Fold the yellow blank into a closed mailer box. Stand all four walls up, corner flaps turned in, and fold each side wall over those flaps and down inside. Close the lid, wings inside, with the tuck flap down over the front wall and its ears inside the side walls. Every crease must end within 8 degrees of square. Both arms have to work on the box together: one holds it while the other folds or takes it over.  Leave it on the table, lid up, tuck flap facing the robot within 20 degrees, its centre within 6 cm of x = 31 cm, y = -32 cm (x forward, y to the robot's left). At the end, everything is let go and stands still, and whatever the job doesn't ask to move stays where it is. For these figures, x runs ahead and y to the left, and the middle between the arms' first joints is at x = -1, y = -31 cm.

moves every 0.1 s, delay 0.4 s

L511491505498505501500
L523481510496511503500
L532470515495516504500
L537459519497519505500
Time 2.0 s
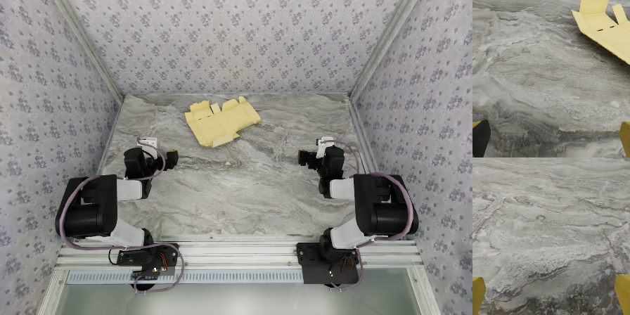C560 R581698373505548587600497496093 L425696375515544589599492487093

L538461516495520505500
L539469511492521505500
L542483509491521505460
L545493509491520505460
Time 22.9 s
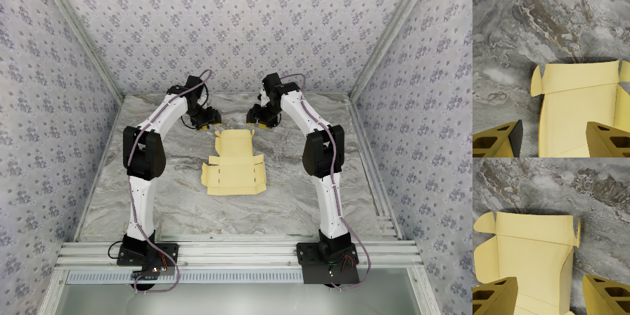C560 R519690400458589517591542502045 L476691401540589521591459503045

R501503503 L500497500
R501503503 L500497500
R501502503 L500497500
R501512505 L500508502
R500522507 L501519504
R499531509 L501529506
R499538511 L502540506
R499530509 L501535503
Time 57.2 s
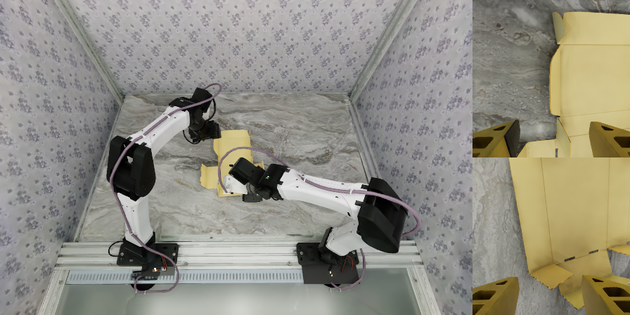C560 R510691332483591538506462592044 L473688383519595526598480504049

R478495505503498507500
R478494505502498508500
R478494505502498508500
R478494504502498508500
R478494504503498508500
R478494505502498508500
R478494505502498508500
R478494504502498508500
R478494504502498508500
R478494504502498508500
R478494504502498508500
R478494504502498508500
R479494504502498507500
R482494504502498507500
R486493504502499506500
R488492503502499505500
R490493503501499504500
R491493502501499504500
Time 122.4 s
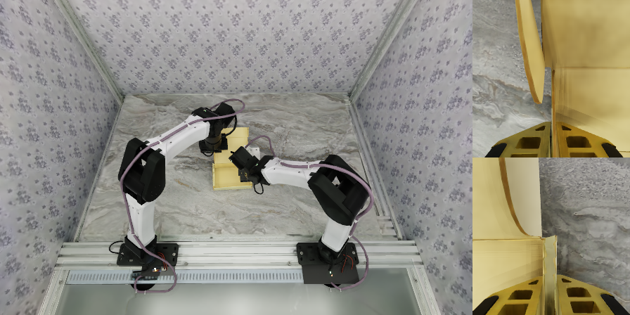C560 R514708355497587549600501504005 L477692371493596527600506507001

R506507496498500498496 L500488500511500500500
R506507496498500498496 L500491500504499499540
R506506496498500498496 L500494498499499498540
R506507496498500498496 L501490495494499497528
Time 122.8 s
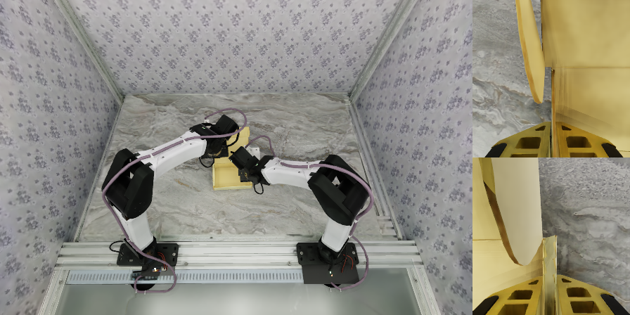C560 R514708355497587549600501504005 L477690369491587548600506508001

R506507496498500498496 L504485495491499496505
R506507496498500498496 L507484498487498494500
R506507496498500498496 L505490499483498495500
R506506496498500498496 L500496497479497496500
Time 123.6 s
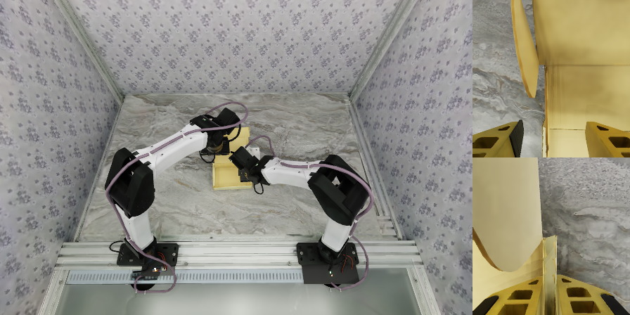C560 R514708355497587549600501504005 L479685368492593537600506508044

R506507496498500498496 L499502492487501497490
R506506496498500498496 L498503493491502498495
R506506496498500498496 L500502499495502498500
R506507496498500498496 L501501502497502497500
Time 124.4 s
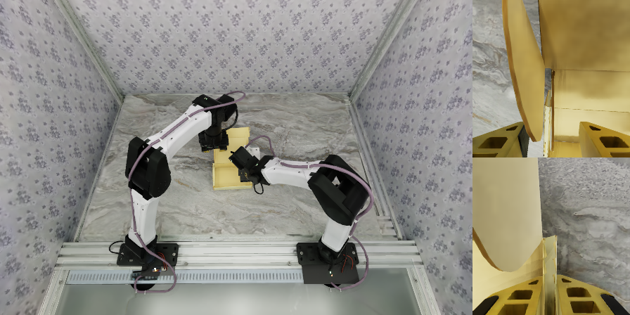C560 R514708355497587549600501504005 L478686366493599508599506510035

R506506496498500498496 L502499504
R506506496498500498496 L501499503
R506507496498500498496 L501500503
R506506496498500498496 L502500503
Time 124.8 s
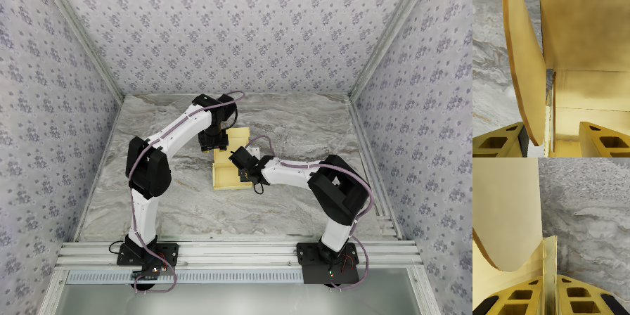C560 R514708355497587549600501504005 L478686366493600507599506510035

R506507496498500498496 L502499503
R506507496498500498496 L501499503
R506506496498500498496 L501500503
R506507496498500498496 L502499504
R506507496498500498496 L502499504
R506506496498500498496 L502500503
R506506496498500498496 L501500503
R506506496498500498496 L501500503
R506507496498500498496 L501500503
R506507496498500498496 L501500503
R506506496498500498496 L501500503
R506507496498500498496 L501500503
R506507496498500498496 L502500503
R506507496498500498496 L502499503
R506507496498500498496 L502499503
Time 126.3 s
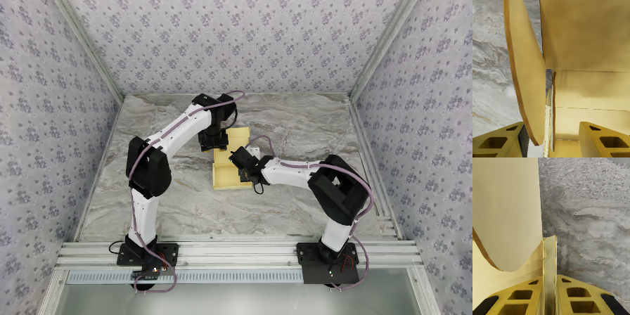C560 R514708355497587549600501504005 L478686366494600506599506510035

R506506496498500498496 L502499503
R506507496498500498496 L502500503501501499488
R506506496498500498496 L502500503501501499488
R506507496498500498496 L502500503501501499483
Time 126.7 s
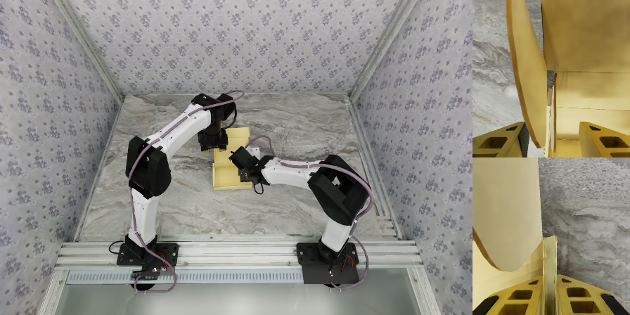C560 R514708355497587549600501504005 L478686366494600506599505510035

R506507496498500498496 L502501503501501499489
R506507496498500498496 L502501503501501499483
R506506496498500498496 L502501503501500499488
R505505497498500498522 L502502503
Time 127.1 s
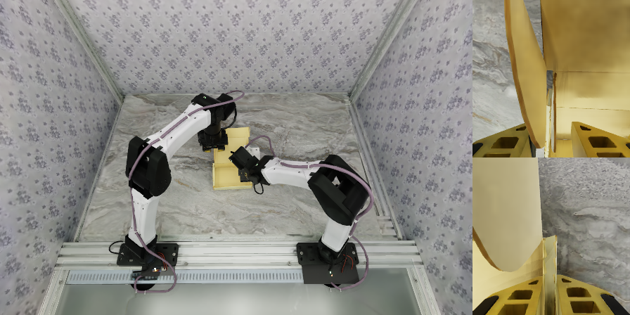C560 R514708355497587549600501504005 L478686366494600506599505509021

R504504498499500499522 L502501503
R502502499499500499516 L502501503
R496492504502500503500 L502502503
R496479498503500503500 L502501503
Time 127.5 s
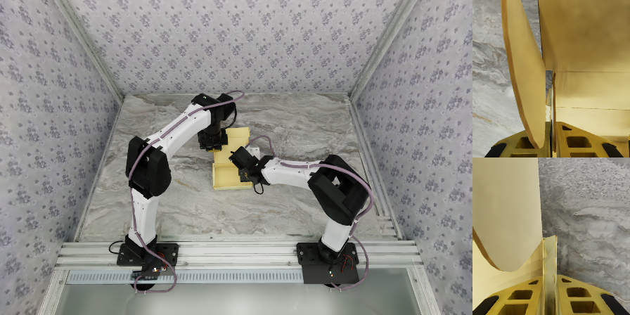C560 R514708355497587549600501504008 L478686366494600506599505509001

R496467491503499503500 L502501503
R497456484503499503500 L502501503
R495445481503499504500 L502501503
R493443494511499504512 L501501504
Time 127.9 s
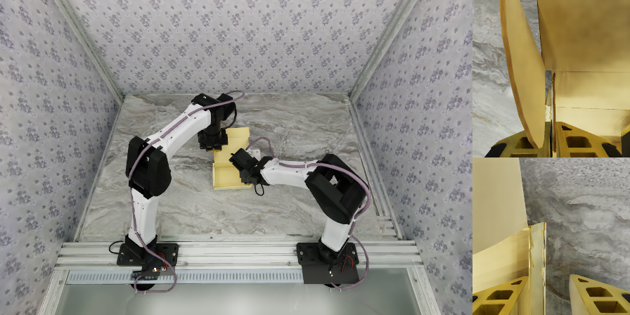C560 R516710353500588547600498504026 L478686366494600506599505509001

R493447509518500504512 L500501504
R493450519523500503506 L499501504
R490450524526499504500 L499501504
R489449525529498505500 L499501504
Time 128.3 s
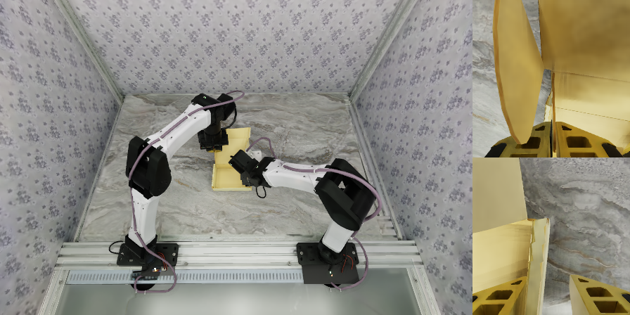C560 R517704348501589546600497504029 L479686366496600505600504509001

R486447527531497506500 L499501504
R485457530527497507500 L499501504
R482467533523497508500 L499501504
R482476534520497509500 L499501503
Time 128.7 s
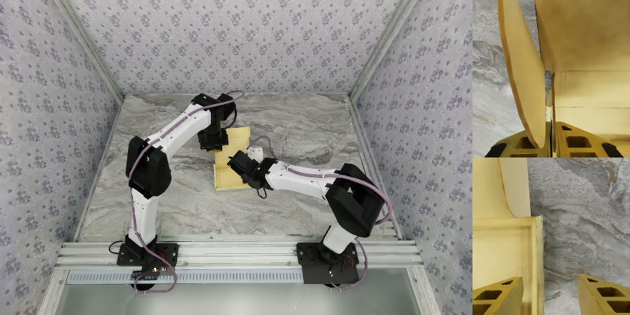C560 R518697350506582557600491502037 L479686366496600505600504509001

R483483533517497508500 L499501502
R485485528514498507500
R485484525511498507500
R485482522510497508500
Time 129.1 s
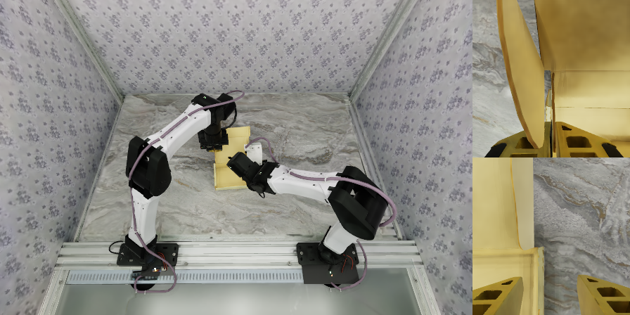C560 R517692356505570571599490502037 L479686367496600506600504509001

R487482521509498507500
R487482521509498508500 L499501498
R486482520509498508500 L499501496
R486481521509498508500 L499501496
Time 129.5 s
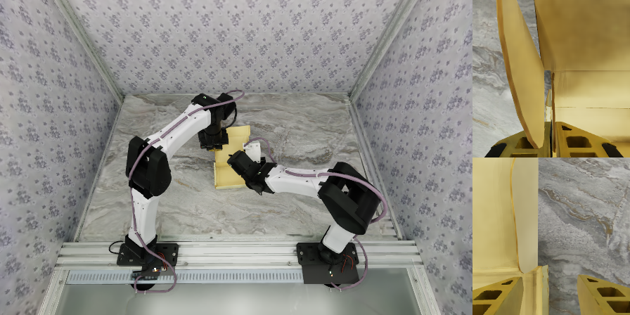C560 R516695361505566575599490502037 L479686368496600507600504509001

R486481521508498508500 L499501495
R486479518508497508487 L498501495
R484477515508497508487 L498501495
R483474513508496509480 L498501495
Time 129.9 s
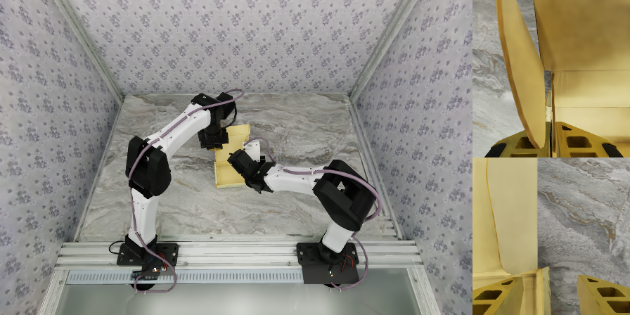C560 R516697363505565575599489502037 L479686368496600508600503510001

R483475512508496509487 L498501495
R484475511507496508482 L498501495
R485475511507497508488 L498501496
R485475510507497508500 L499501496
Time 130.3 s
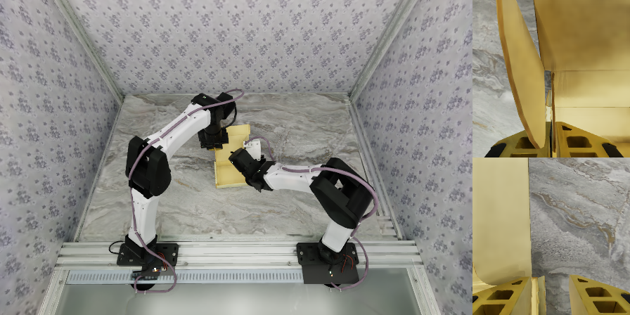C560 R517698365506565576599489501022 L479686368496600508599503510001

R485475510507497508500 L499500496
R485475510507497508500 L499500496
R485475511507497508500 L499501496
R485475510507497508500 L499501496
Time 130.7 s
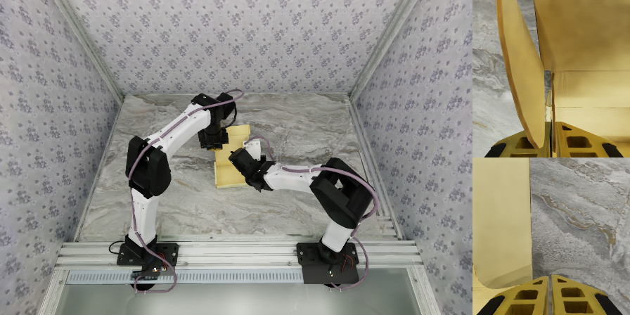C560 R517698365506565576599489501000 L479686368496600508599503510001

R485476510507497508500 L499500496
R485476510507497508500 L499501496
R486476510507497508500 L499501496
R486477509506497508500 L499500496
R487477509506497508500 L499500496
R487477509506497508500 L499500496
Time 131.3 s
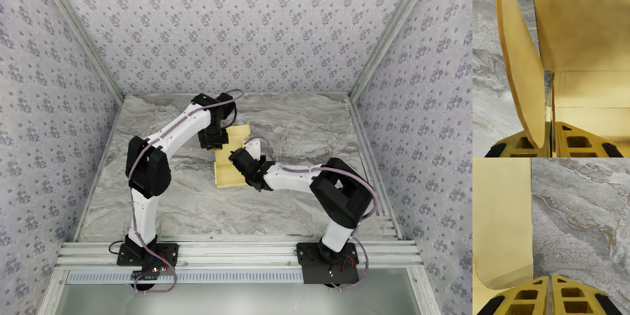C560 R517698365506564576599489502000 L479686368496600508599503510001

R487477509506497508500 L499500496
R487477509506497508500 L499501496
R487477509506497508500 L499501496
R487477509506497508500 L499500497
R488478508506498507500 L499500497
R490481506505498506500 L499500497
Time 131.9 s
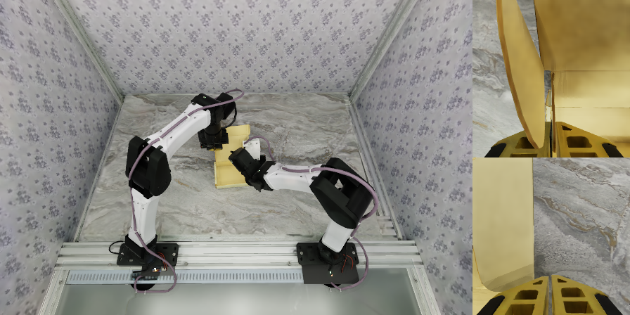C560 R517697365505564576599489502000 L479686368496600508599503510001

R492486504503499505500 L500500497
R494490503502499504500 L500500498
R495491503502500503500 L500500498
R495491503502500503500 L500500498
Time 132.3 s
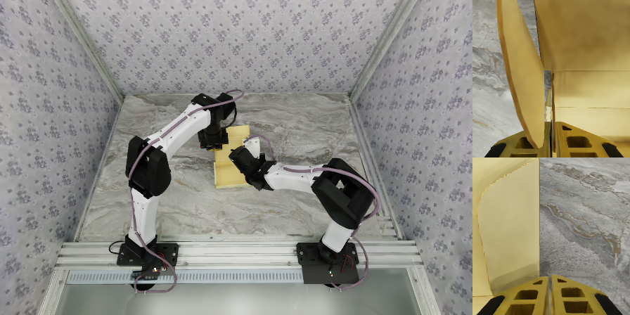C560 R515695367502562578600492503000 L479686368496600508599504510001

R495491503502500503500 L500500498
R495491503502500503500 L500500498
R495491503502500503500
R495491503502500503500
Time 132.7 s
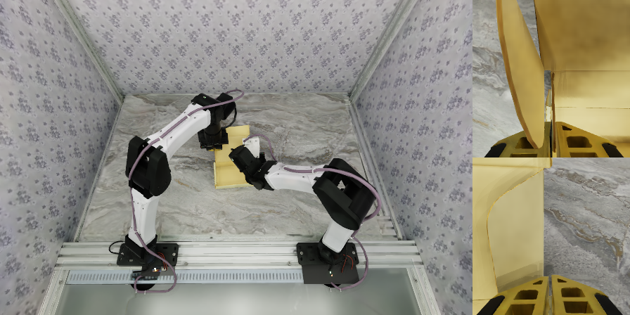C560 R515694367501562579600494504000 L478686368496600507599504510001

R496491503502500503500
R496492502
R497494501
R498496501
R498496501
R498496501
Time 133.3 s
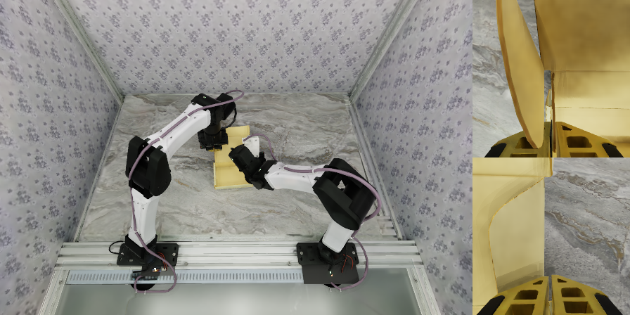C560 R514693367500561579600495504000 L478686367495600507599504509001

R498485494501501500530
R498473487501503498530
R497473486504506494540
R497480486506510490540
R502494487506513485534
R507502489506515482514
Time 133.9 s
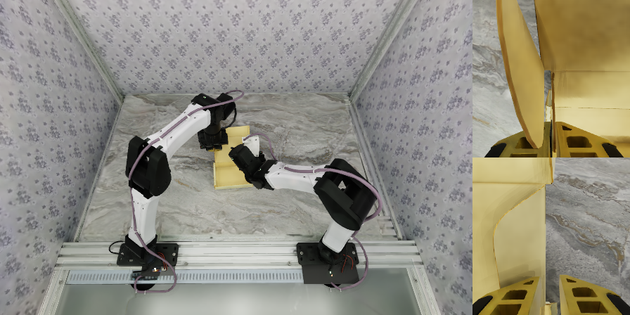C560 R513691368500560580600496504020 L478686367495600507599504509001

R511514496503513483500
R514521501501510486500
R515523506499507489500
R512522508499505491500
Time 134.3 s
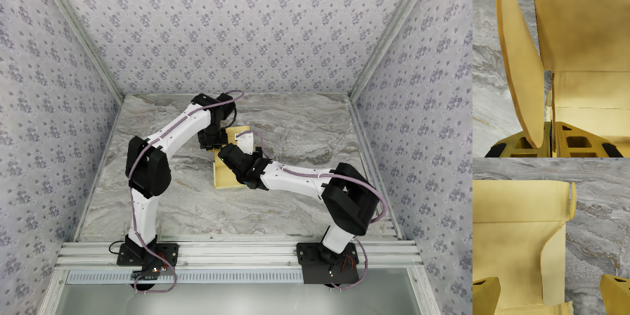C560 R507680365504553585600494499072 L478686367495600507599504509001

R509519507499504493500
R508517508500504494500
R506515508500503495500
R505515508500502495500
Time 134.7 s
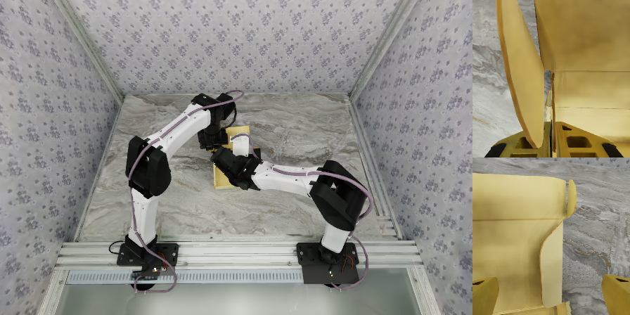C560 R508682366513551585599487493073 L478686367495600507599504509001

R505515508500502495500
R504516508500502495500
R504518507499501494500
R504517505499501494500
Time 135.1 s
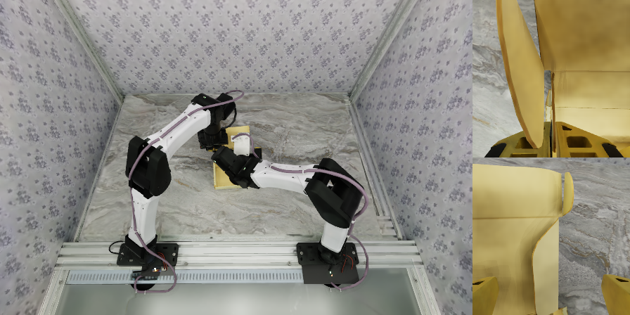C560 R509685368515551585599486491073 L478686367495600507599504509001

R503515503499501495500
R503513501499501495500
R503514501499501495500
R504514500499501495500
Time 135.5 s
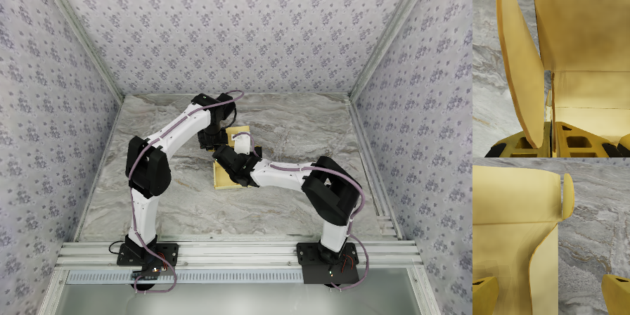C560 R510686370516550585598486490073 L478686367495600507599504509001

R504515500498501495500
R504515500498501495500
R505515499498501494500
R505515499498501494500
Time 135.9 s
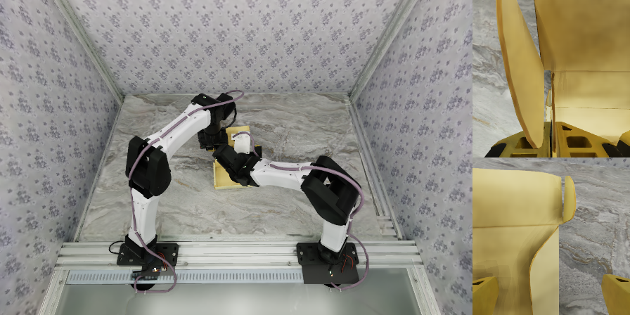C560 R509686371516550585599486490073 L478686367495600507599504509001

R505515499498501494500
R505515499498501495500
R505515499498501495500
R505514499498501495500
R504512499499501495500
R504512499499501495500
R505512499499501496500
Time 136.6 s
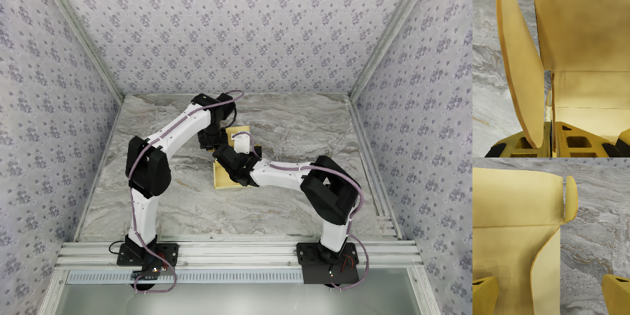C560 R509686371516550585598486490073 L478686367495600507599504509001

R505511499499502496500
R505510499499502496500
R505511499499502496500
R505511499499502496500
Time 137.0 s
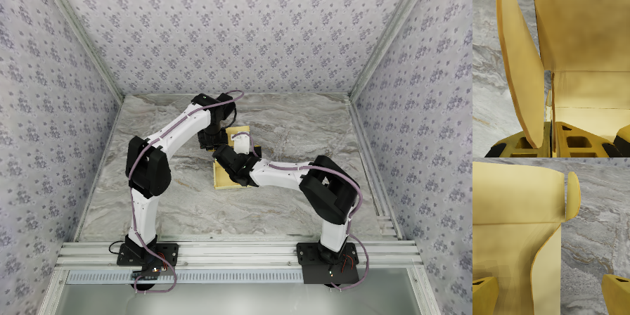C560 R509687371516550585598485490074 L478686367495600507599504509001

R505510499499502496500
R505510499499501496500
R505510499499501496500
R505510499499502496500
R505510499499502496500
R508510499499501497489
R511511499500501497489
R513512499500500498493
R514512497
R511508497499498501480
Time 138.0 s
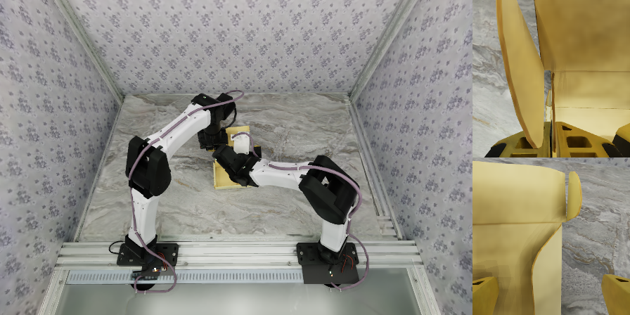C560 R509687371516550585598485490071 L478686367495600507599504509001

R506503497500495504481
R504500497500493506471
R502497497500492507480
R499497498500493507482
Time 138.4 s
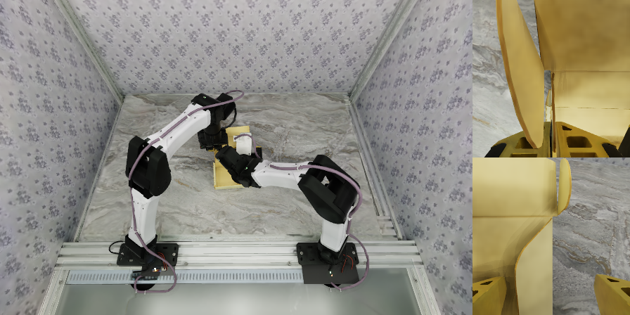C560 R512689371517549585598484490058 L478686367495600507599504509001

R498498498500494506492
R498500497499494505489
R500501497499494504492
R501501497499494504487
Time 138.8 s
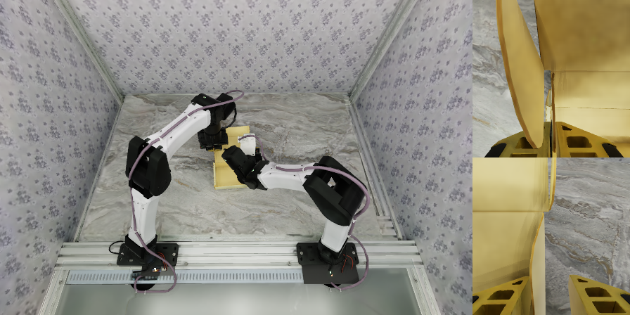C560 R513690371510550586599489494023 L478686367495600507599504509001

R500501497499495504491
R502501497499497502500
R502501496
R502501496
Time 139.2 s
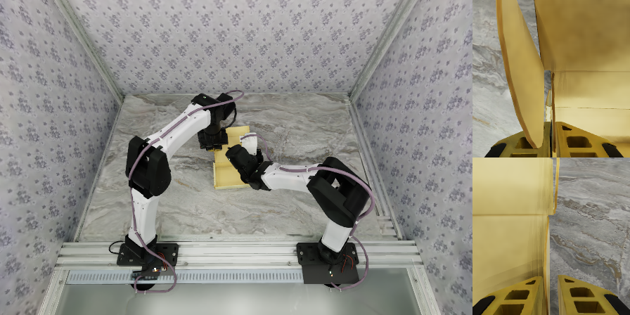C560 R513690371504551586600494499005 L478686367495600507599504509001

R502501496
R502501496
R502501496
R502501496
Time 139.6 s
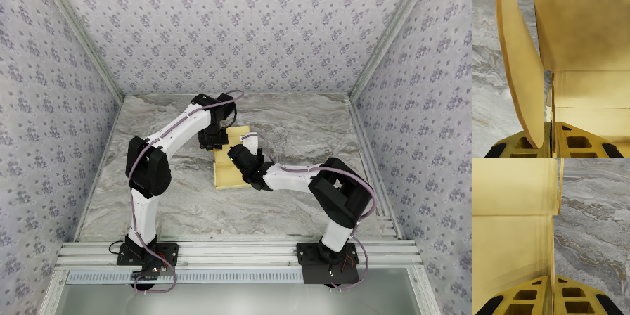C560 R512690372501551586600496501001 L478686367496600507600504509001

R502501497
R502502498
R502502499
R502502499
R502502499
R502502499
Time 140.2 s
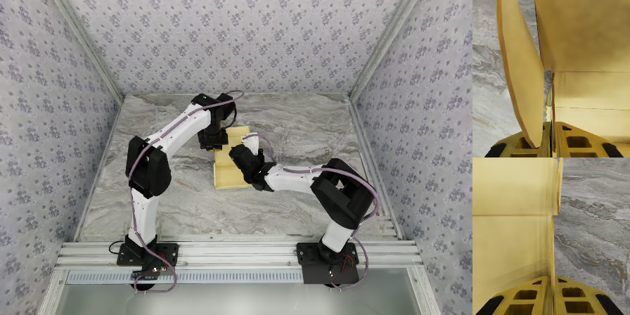C560 R512689371499551586600497503001 L478686367496600506600504509001

R502502499
R502502499
R502502499
R502502499
R502502499
R502502499
R502502499
R502502499
R501501499
R501501499
R501502499
R501502499
R501501499500500499540
R501501499500500499540
R500500500500500500528
R498496502501500501505
R498484512500500501500
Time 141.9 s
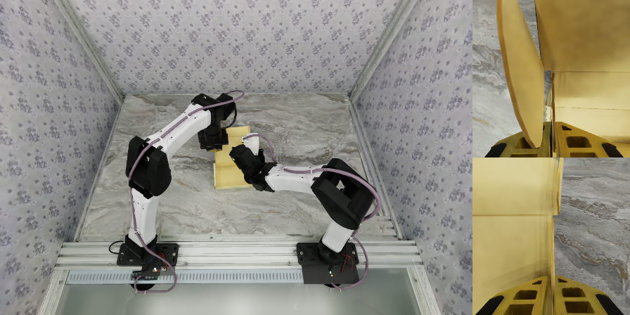C560 R513689371499551586600497503008 L478686367495600506600504509001

R499473522498501501500
R498461531497501501500
R494453534497500502500
R493468524497498501493
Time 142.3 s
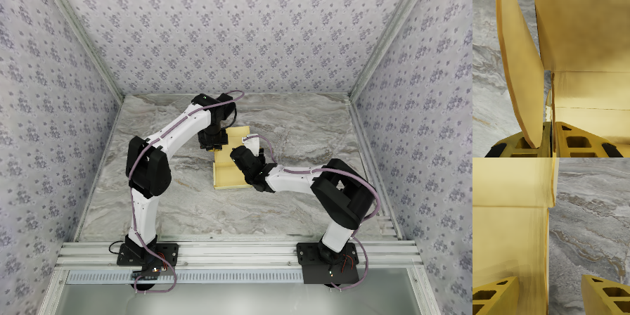C560 R513691370499552585600496503043 L478686367495600507599505509001

R494487513496497499493
R494501507495497498495
R493503505496497499487
R491500506498498501487
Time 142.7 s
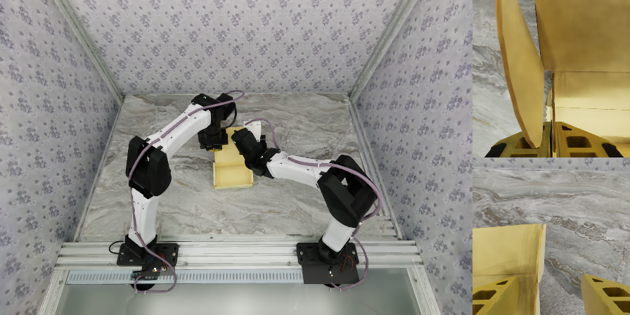C560 R515679380502552586600497500042 L478686367495600507599505509001

R491501506499498501482
R491501505499498501488
R491501506499498501482
R492501506499499501487
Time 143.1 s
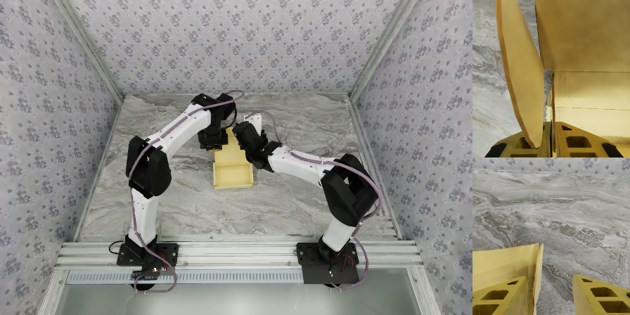C560 R515677382502554584600496501028 L478686367495600507599505509001

R493501506
R497502506 L498500500
R497502506
R497502506 L498500499
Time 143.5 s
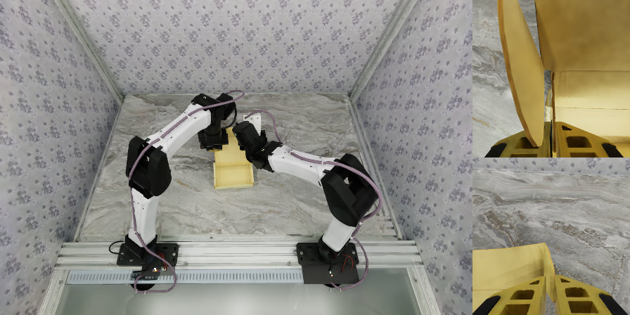C560 R514677382500555584600496503002 L479686367496600507600504509001

R497502506
R497502506
R497502506
R498502504
R499501503
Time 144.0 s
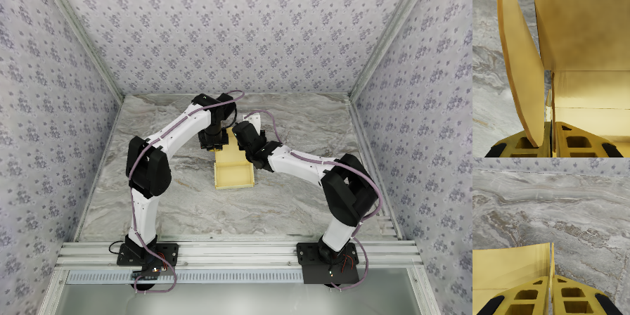C560 R514677382499555584600497503000 L479686367496600507600503509001

R499501503
R499501503
R499501502
R499501502
